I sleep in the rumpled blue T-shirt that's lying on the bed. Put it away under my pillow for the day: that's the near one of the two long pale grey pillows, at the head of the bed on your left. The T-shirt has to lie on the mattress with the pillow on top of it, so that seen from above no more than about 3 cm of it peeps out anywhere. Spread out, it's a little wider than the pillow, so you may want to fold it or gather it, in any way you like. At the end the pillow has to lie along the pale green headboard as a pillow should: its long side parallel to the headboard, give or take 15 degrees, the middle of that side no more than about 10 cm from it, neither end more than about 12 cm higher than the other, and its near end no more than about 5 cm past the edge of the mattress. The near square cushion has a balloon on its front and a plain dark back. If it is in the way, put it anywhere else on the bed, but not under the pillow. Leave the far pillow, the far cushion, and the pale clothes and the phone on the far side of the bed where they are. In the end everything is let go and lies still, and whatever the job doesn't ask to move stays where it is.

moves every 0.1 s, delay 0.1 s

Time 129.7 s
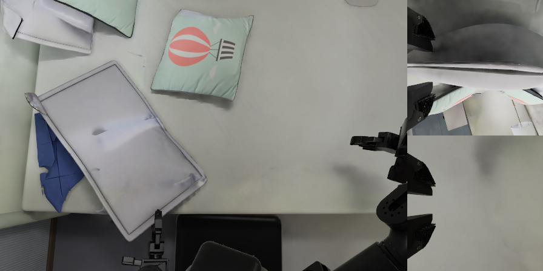C580 R621780285465593510410463524028e607683226 L428801221493532595535412532037e394723123

L500500500500500500472
L500498501501500500480
L500498501501500500482
L500498501500500500482
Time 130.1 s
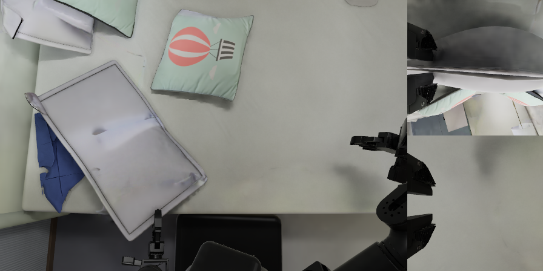C580 R621780285465593510410463524028e607683226 L428801220493532594535412533018e394723123

L500499501500500500483
hold
hold
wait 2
L496477500498498505490
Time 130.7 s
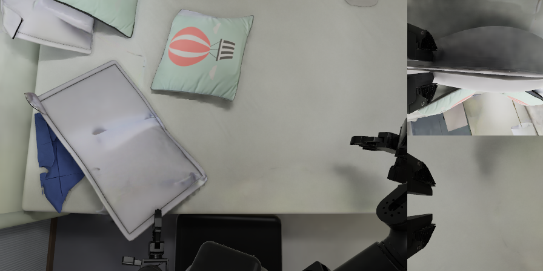C580 R621780285465593510410463524028e607683226 L428801221493532594535412533017e393722123

L492454501496497509490
L491445501496496510490
L490447500496496511490e504461488
L479450500498496512490e504459490
